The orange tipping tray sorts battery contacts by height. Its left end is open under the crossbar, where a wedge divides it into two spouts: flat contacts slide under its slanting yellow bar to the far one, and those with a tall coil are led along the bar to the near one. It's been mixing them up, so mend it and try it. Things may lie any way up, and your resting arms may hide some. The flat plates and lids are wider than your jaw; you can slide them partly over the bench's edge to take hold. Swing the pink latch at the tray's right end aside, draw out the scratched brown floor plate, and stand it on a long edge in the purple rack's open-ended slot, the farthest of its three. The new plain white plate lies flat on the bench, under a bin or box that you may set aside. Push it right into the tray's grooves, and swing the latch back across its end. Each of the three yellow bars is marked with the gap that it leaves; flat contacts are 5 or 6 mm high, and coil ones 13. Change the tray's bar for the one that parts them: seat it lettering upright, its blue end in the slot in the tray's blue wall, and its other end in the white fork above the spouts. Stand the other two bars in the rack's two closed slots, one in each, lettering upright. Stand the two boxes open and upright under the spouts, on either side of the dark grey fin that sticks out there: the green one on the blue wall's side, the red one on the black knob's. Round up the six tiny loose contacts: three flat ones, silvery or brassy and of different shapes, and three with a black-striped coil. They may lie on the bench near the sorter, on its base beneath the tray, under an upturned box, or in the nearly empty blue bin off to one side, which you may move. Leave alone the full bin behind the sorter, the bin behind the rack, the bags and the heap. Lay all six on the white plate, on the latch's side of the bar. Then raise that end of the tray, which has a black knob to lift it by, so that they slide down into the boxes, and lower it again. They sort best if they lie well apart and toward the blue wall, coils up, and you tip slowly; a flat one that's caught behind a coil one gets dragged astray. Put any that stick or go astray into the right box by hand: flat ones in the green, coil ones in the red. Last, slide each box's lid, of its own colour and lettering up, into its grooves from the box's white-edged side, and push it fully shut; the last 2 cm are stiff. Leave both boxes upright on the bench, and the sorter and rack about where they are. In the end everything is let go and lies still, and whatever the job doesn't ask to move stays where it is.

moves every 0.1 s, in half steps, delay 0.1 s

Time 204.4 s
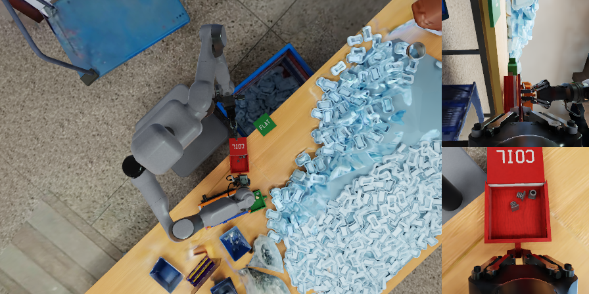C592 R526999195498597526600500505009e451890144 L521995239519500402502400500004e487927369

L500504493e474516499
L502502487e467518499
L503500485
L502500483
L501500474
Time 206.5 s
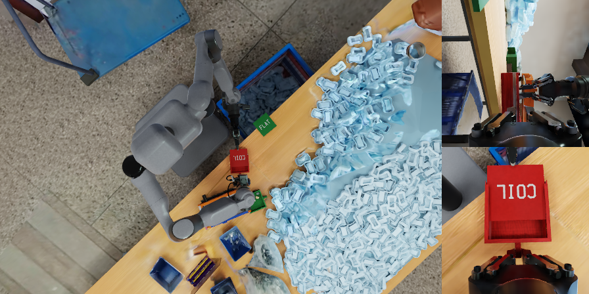C592 R526999195498597526600500505009e451890144 L522994227508500400503400501013e481939365

L505502509502502499487
L498500501500500500494
hold
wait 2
L501500490
L501500478
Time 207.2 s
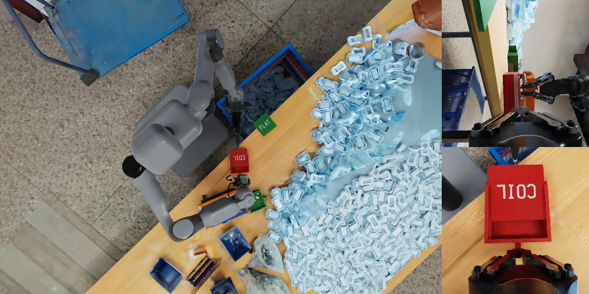C592 R526999195498597526600500505009e451890144 L523995229505500400502400500000e483938366

L502498471
L502496471
L500494472
L501496474
L500494477
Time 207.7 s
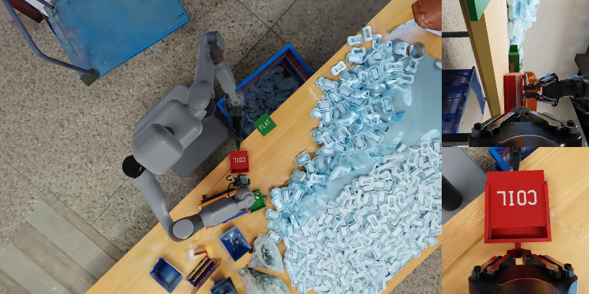C592 R526999195498597526600500505009e451890144 L523996223505501400502400499000e484942364

L501494478
L501492486e487516494
L499492491e485512495
L500492496
L500492496
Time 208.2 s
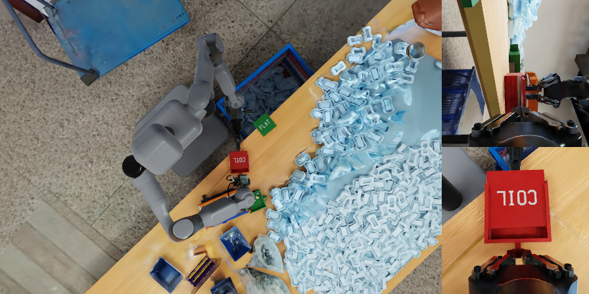C592 R526999195498597526600500505009e451890144 L524996220505501400502400499000e483945362

L500492496
L500492496
L500492496
L498494497
L499496498
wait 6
L497500511
L498500524
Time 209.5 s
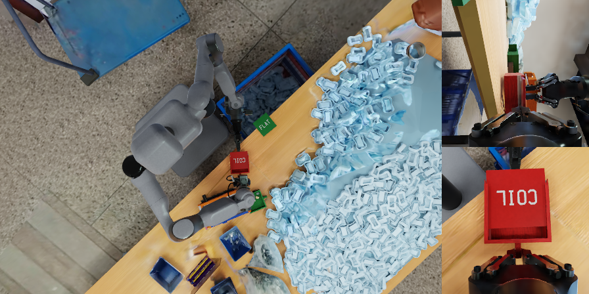C592 R526999195499597526600500505009e451890144 L524995220505500400502400500000e482945363

L498504536
L499508542
L498508552507500496500
L499508561510502489500
L499506545519506470500
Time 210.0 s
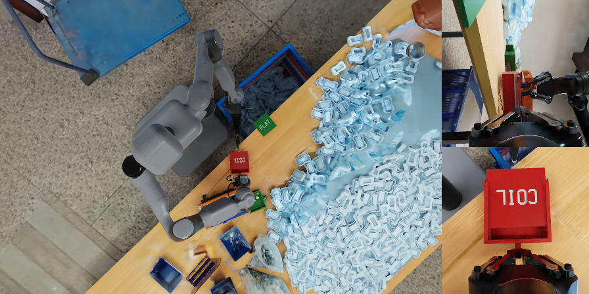C592 R526999195499597526600500505009e451890144 L522993230504501400498400499000e482937366

L501510525529508455500
L500504512533510446500
L501504509534512443500
L501500506532514444500
L501500506532516444500
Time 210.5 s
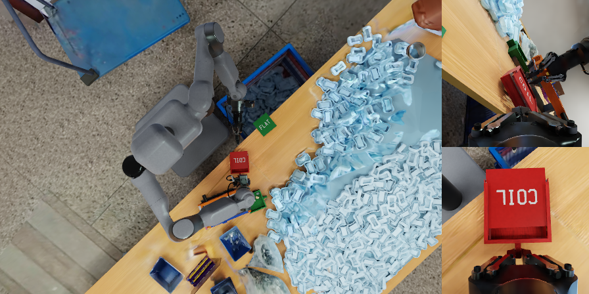C592 R526999195498597526600500505009e451890144 L522995233501528404451416476000e483923370

L500500504531520442500
L500500504529522443500
L500500504529524446500
L500500504530528448500
L500500504528532449500
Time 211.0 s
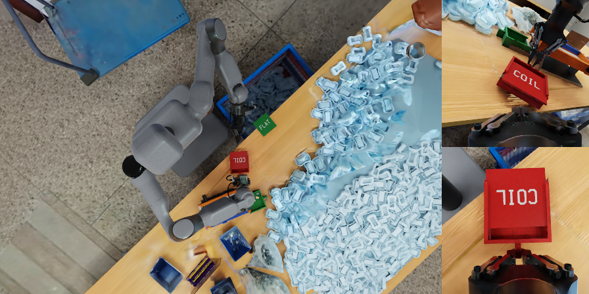C592 R526999195498597526600500505009e451890144 L522996234501550413415455473000e486914371

L502500503528536449500
L502502503527538452514e559460491
L501500502524542454507e563462489
L500502504523546456517
L502502503520548458513
